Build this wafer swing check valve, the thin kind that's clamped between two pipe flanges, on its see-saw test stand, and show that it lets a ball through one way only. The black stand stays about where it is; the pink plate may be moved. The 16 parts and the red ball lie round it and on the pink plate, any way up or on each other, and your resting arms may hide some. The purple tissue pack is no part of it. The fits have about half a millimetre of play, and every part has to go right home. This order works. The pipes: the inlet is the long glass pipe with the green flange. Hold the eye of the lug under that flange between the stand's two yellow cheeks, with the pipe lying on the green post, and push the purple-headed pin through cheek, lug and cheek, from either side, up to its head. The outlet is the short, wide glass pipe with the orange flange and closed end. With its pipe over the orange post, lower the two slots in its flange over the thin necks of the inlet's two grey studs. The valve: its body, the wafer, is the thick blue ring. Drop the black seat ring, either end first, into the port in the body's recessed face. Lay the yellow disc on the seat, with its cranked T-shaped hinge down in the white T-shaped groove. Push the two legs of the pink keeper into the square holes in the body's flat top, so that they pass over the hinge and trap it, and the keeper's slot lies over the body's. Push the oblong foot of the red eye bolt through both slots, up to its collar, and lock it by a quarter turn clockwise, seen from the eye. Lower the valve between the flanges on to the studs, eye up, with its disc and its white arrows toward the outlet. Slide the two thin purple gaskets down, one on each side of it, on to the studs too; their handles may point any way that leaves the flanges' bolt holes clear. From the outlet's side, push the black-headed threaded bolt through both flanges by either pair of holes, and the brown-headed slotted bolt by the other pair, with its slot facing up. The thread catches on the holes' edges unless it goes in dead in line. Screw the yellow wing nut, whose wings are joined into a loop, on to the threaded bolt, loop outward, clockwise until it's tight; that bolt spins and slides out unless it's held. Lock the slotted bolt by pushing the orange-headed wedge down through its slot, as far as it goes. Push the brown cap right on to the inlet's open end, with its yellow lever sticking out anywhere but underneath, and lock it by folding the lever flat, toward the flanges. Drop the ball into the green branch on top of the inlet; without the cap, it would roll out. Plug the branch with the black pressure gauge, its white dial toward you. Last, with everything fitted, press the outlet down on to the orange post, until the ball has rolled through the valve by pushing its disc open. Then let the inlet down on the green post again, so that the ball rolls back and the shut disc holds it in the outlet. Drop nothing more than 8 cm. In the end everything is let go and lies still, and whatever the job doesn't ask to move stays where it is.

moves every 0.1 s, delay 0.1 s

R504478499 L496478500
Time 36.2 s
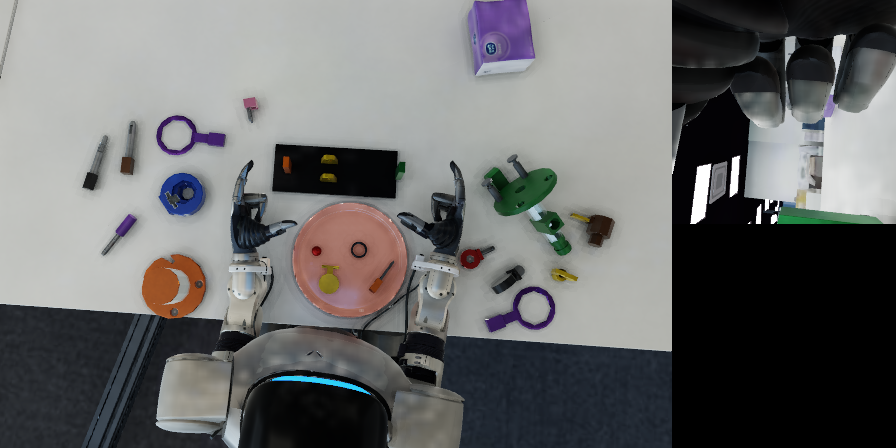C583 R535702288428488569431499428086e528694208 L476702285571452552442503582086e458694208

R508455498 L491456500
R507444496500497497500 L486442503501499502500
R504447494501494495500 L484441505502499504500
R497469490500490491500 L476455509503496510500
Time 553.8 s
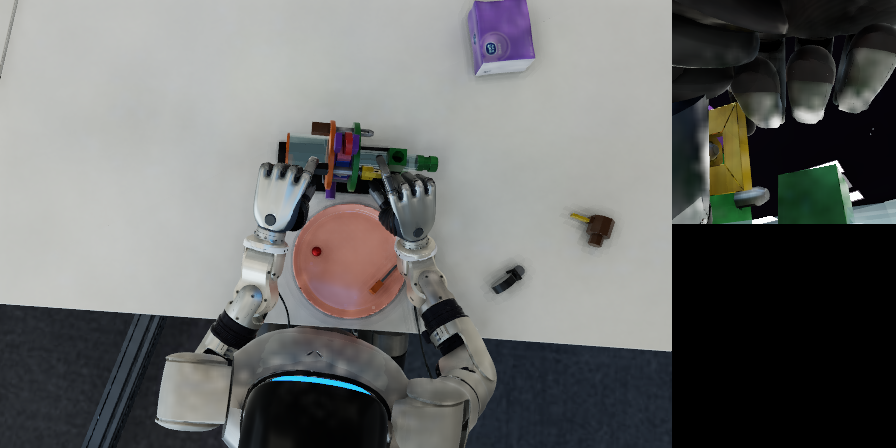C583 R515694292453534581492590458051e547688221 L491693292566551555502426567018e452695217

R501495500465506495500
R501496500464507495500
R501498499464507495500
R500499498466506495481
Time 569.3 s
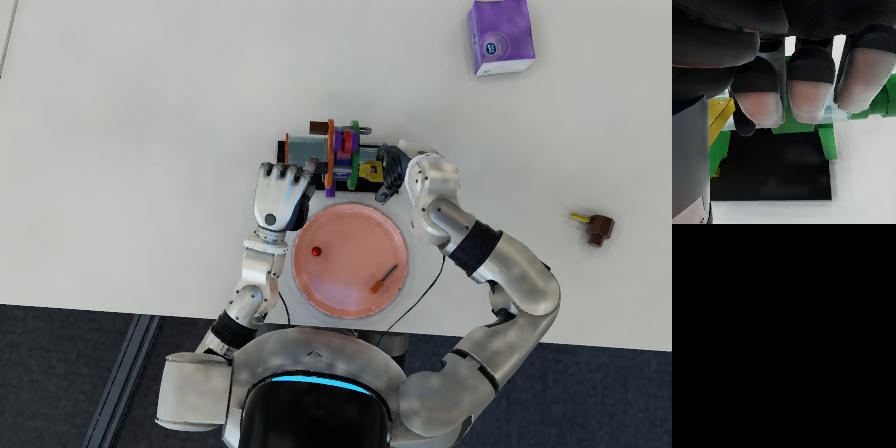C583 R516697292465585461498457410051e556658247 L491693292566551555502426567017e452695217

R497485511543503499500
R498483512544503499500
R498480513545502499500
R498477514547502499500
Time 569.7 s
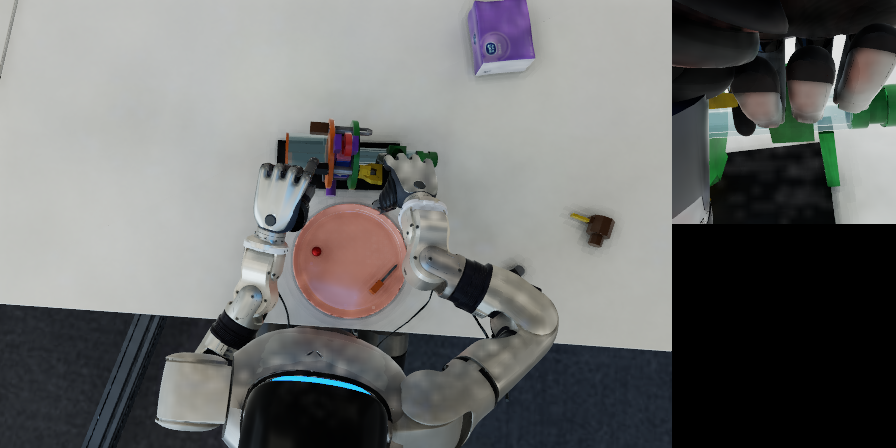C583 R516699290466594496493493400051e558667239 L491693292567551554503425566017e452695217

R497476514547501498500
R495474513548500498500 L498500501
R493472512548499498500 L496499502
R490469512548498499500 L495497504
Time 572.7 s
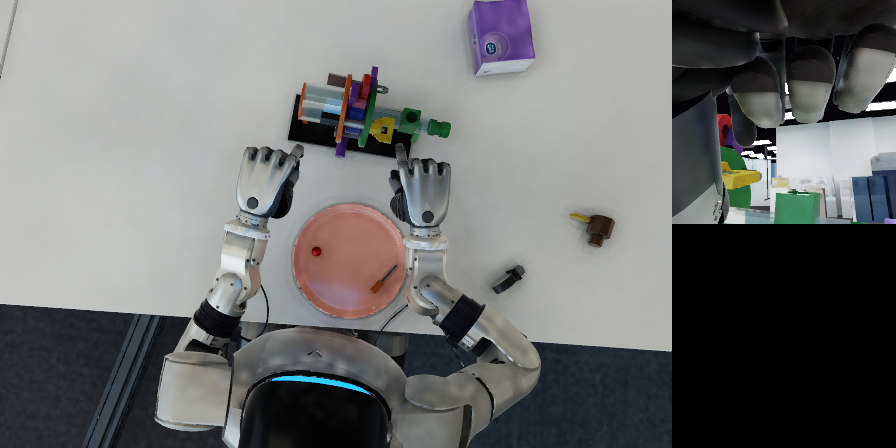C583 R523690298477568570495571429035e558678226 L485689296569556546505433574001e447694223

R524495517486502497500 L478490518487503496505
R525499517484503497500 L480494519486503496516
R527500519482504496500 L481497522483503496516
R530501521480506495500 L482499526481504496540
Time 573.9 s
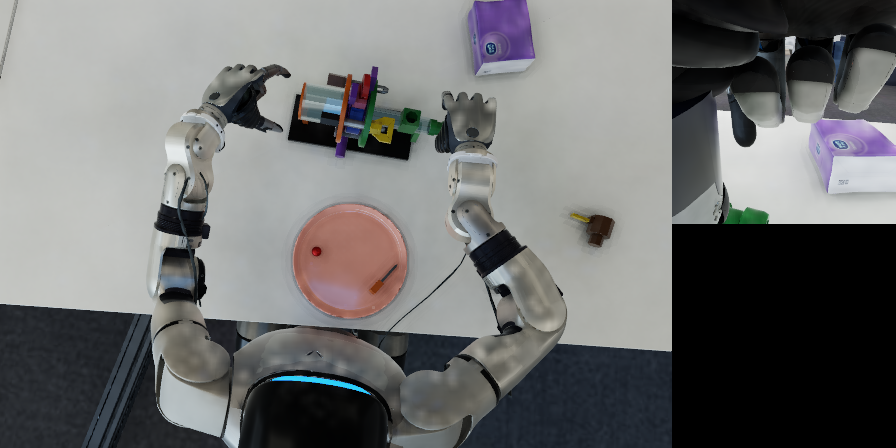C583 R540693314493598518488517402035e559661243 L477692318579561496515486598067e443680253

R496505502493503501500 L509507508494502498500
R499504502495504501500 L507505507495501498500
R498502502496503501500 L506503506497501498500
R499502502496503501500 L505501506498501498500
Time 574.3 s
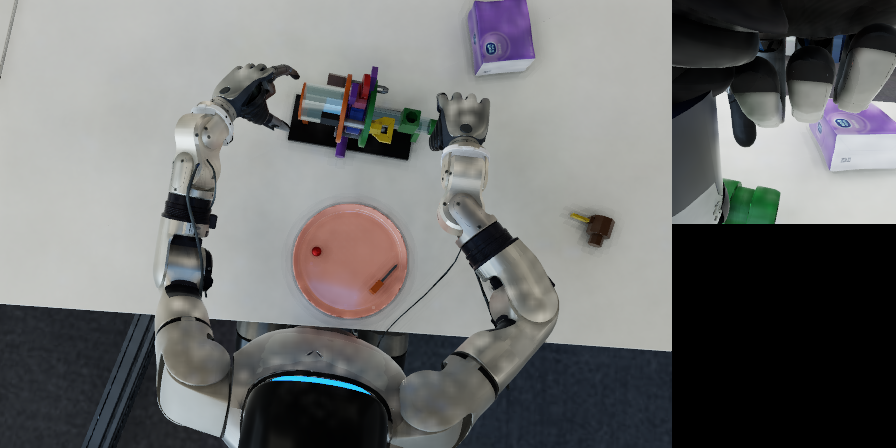C583 R539696314493599510485509402035e557661245 L480696320580559489517494598067e446678256

R499501502496503501500 L505500507498501498500
R499501502496503501500 L506500507
R499501502497502501500 L506500506498501498500
R499499502 L504498504
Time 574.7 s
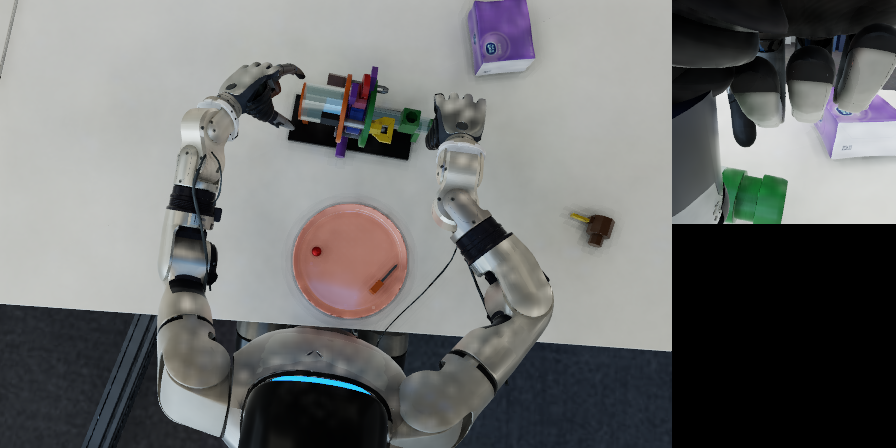C583 R538697314493600506483504402035e555661247 L482698321580558486519498598067e448676258

R500498502 L502495504
R501496502 L501493503
R500496502 L501493503
R500496502 L501492503
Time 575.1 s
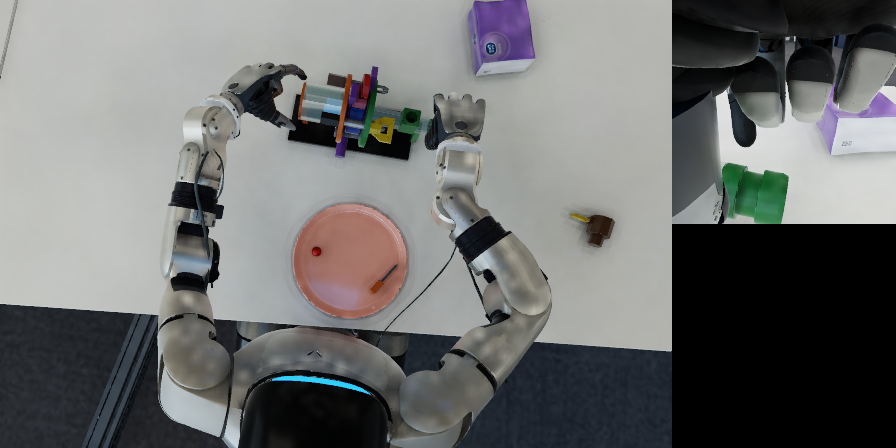C583 R538698314493600505482503402035e555661247 L482699321580558484519500598067e448676259

R500496502 L501492503
R501498501 L501493503
L500495502
L499497502
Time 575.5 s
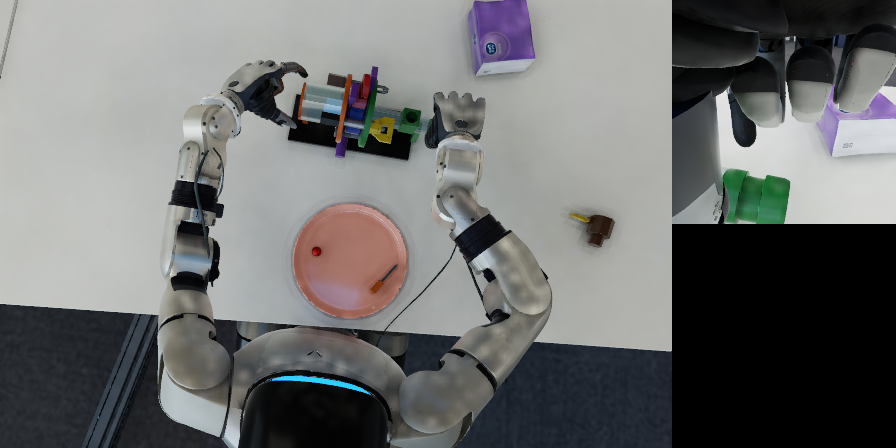C583 R538697315492600505482503402035e555661247 L483698322581557485519499598067e449675260

hold
hold
hold
hold
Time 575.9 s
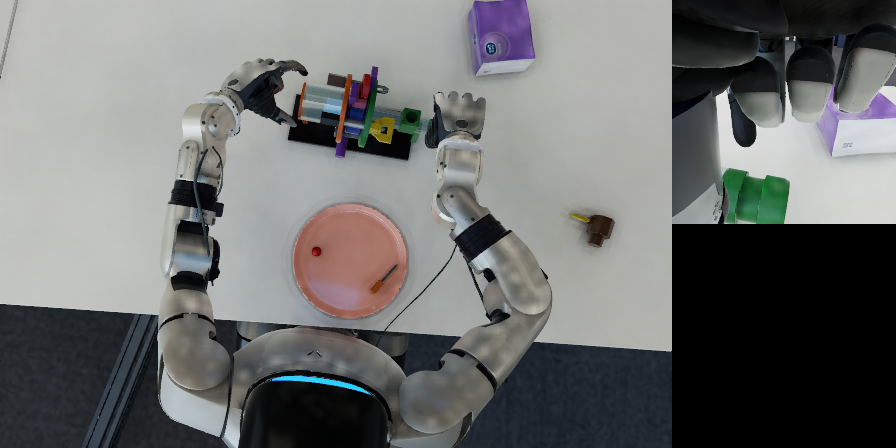C583 R538697315492600505482503402035e555661247 L483697322581557485519498598067e449675260

R500503501 L503503499
R500508501 L507505499
R499511501 L509506498
R498512500 L509508498
R498510500 L508508498
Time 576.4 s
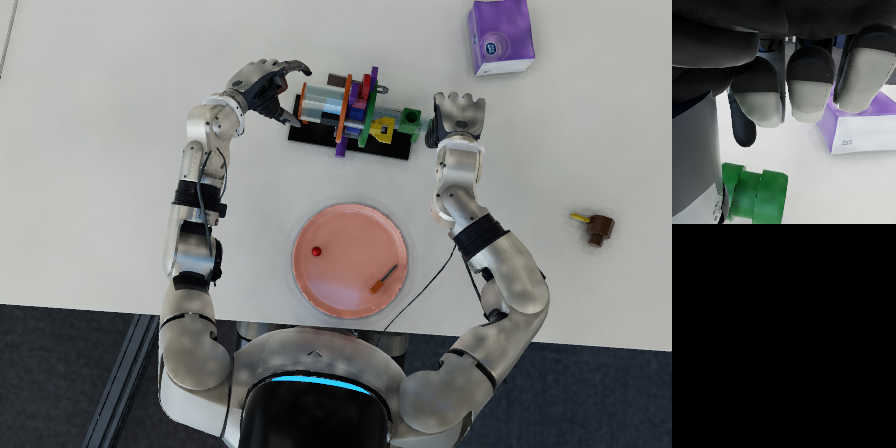C583 R538699315492600505482504402035e554662247 L484697322582556486519498598067e450676260

R498510500 L508508498500499502500
R498511500 L507508498
R498512499 L507508497
R499509499 L505506498
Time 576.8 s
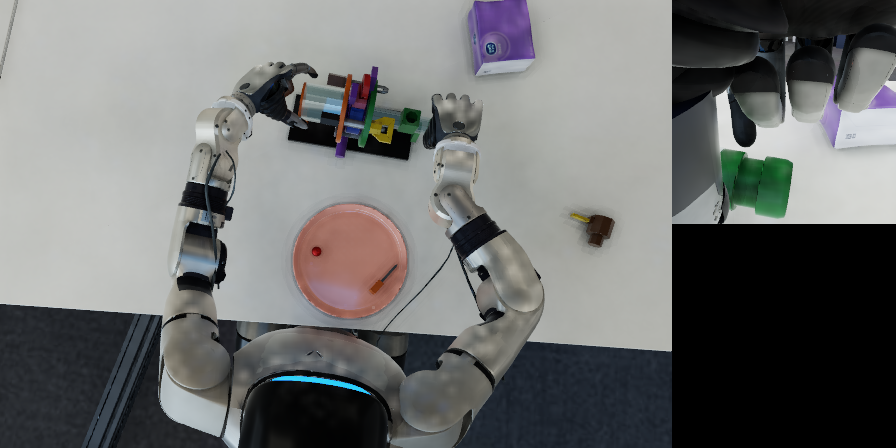C583 R538701316492600505481504402035e553663248 L487699322582556487518498598067e451677259

R499505499 L503505498
R499504499 L502504498
R498503499 L502504498
R498503499 L502503498
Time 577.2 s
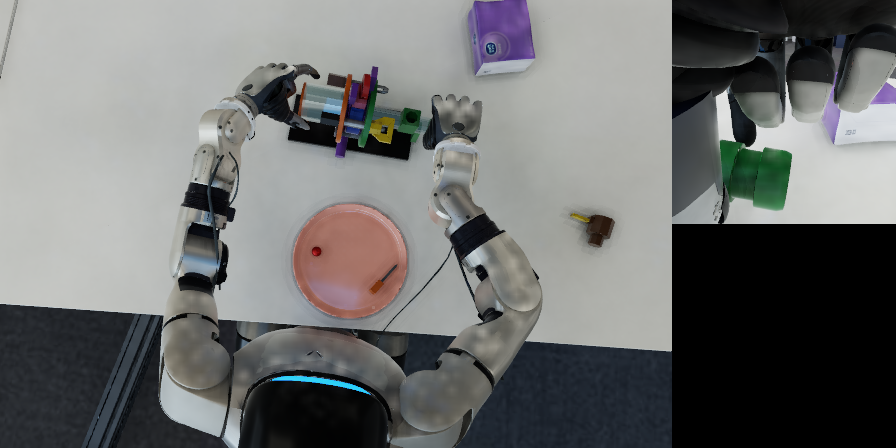C583 R538702316492600505481504402035e553664248 L488700322582556487518498598067e451677259

R498503498 L501502499
R498503498
R499502499
hold
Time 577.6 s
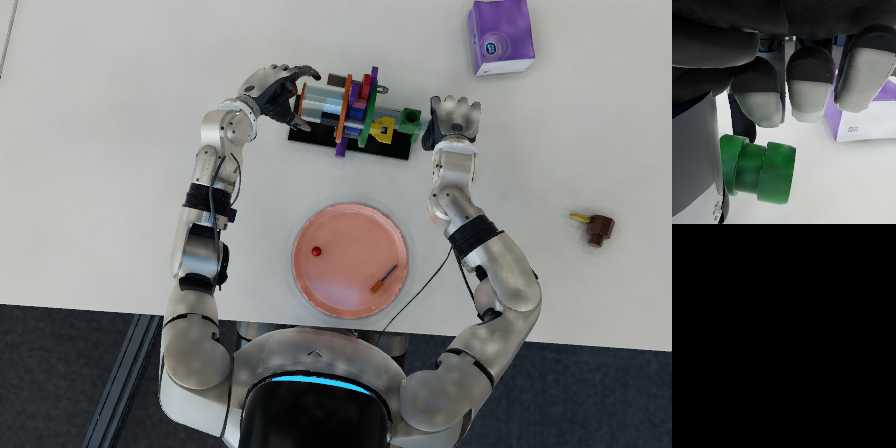C583 R537703315492600505482503402035e553664248 L488700321581557486518498598067e451677259

hold
R500500500500500500466 L500501500500500500460
R500500500500500500466 L500500500500500500460
R500500500500500500478 L500500500500500500460
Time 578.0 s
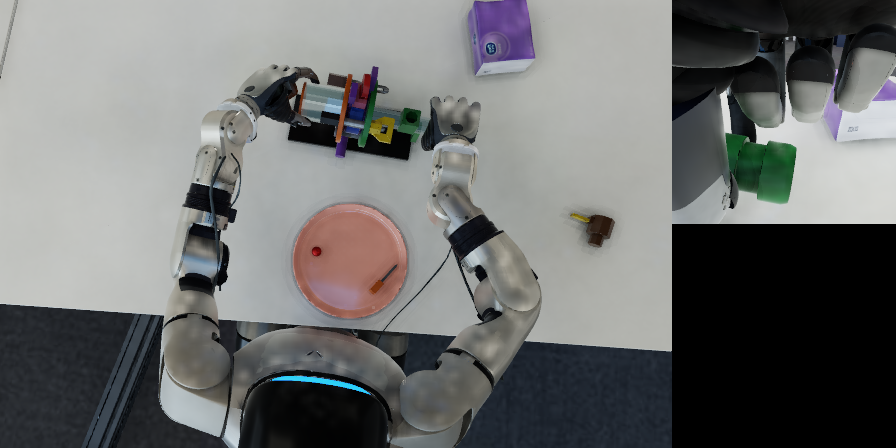C583 R537703315492600505482503402025e553664248 L488700321581557486518498598055e451677259

R500500500500500500478 L500500500500500500460
R500500500500500500478 L500500500500500500460
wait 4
R500499500
R500498500 L500498500
R500497500 L500497500
R500496500 L500496500
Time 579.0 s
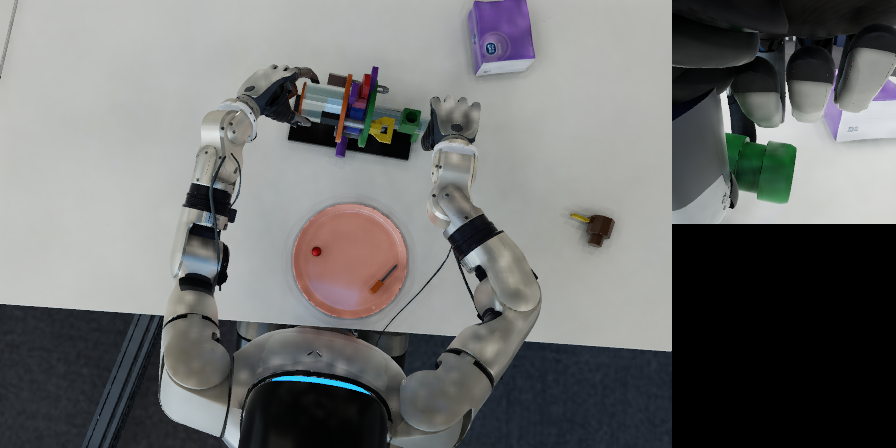C583 R537703315492600505482503402025e553664248 L488700321581557486518498598055e451677259

R499496498 L499497497
R499497496 L498497494
R498497495500499500490 L497497493
R497498494 L497496492500499500490
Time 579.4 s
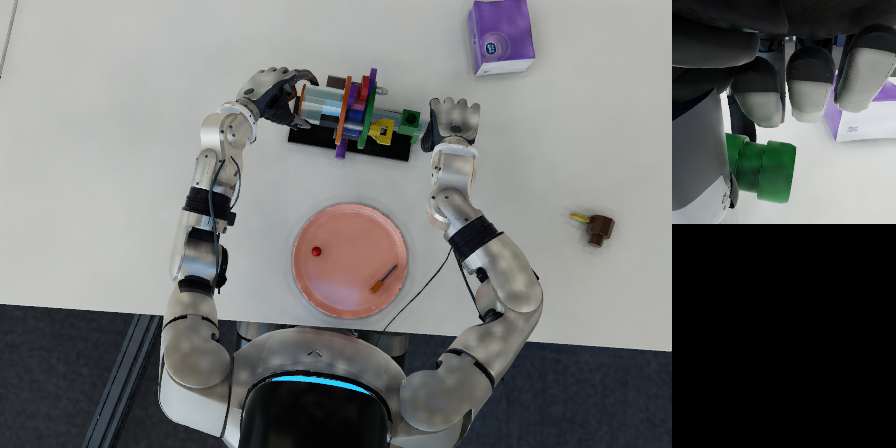C583 R537703314492600505482503402025e553664247 L487700320581557487517498598055e451679258

R498499494 L497497492
R498499493500499500490 L497496492
R499499496 L498497495
R498499495 L498497494
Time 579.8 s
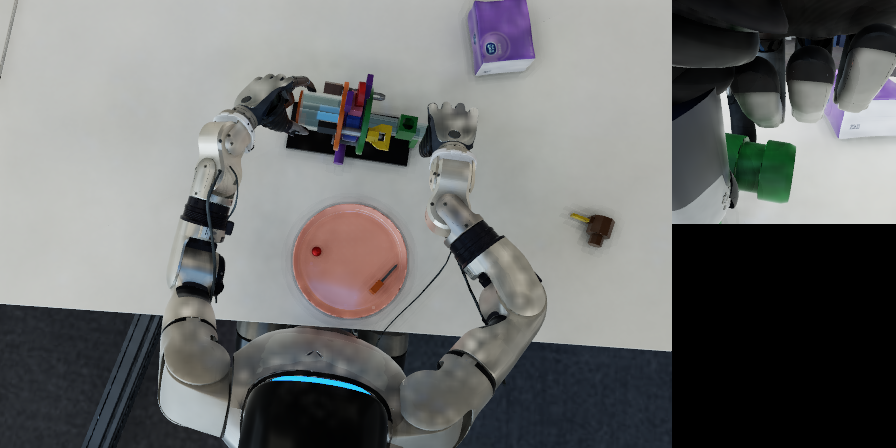C583 R536702312492600505483503402025e555664246 L487700317581558488516498599055e449681255

R498499495500499500490 L498497493500499500490
R498499496 L498497494
R499499498 L499497497
L500497499
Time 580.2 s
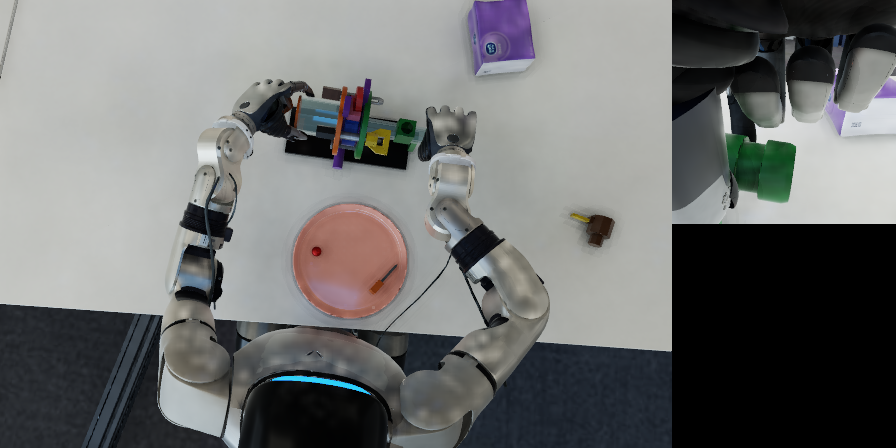C583 R536702311492600505484503401025e555664245 L486700316581558489515498599055e448682253

L500497500
L500498500
L499498500
L499498500
L499498500
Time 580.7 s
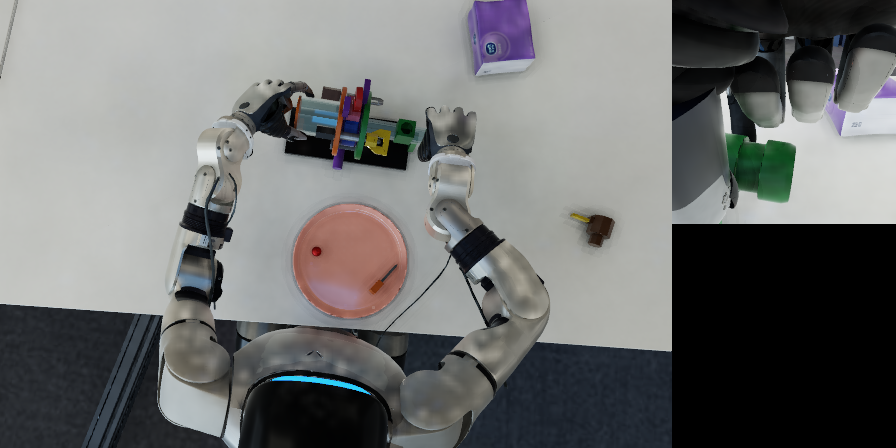C583 R535702311492600505484503401025e555664245 L486700315581558489515498599055e448682253

hold
hold
R499500497 L499499496
R498500494500499500490 L497499492500499499490
